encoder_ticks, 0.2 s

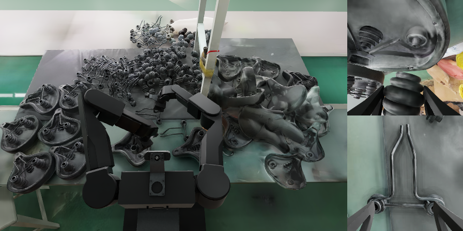R joints -78 8 91 -48 -74 44 51, 557 43 95, 3 42 -91, 100 -8 0, 72. L joints 101 -15 -126 119 115 42 -82, 264 136 125, -35 49 -80, -78 -62 -4, 47. Camera -151 -47 1166, 51 -2 -86, -1 -100 1
1157,2139,3088,1504,1211,2551,2626,72,3193,1874,619,3404,3357,2526,1117,47

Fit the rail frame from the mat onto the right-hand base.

1155,2141,3088,1501,1212,2549,2626,74,3168,1890,608,3385,3353,2530,1125,30
